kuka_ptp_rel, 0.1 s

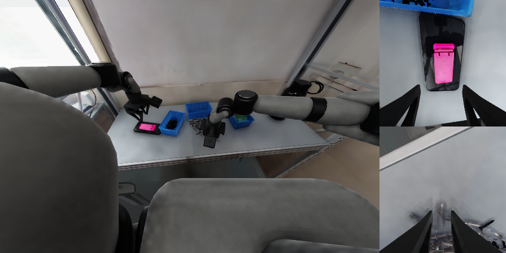R joints -58 50 -68 -126 -30 -7 -82, 382 -38 19, 2 -1 -100, 28 96 0, 23. L joints -65 76 -60 -114 -3 18 -78, 463 290 89, 1 0 -100, -99 16 -1, 54. Torso joints 529. Base. Camera 65 61 430, 69 0 -72, 0 -100 0

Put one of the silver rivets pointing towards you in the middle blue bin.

R: PTP_REL {A1 -1.52, A2 -0.21, A3 -1.08, A4 0.61, A5 0.14, A6 0.00, A7 0.77}
R: GRIP(23.1)
L: GRIP(55.1)
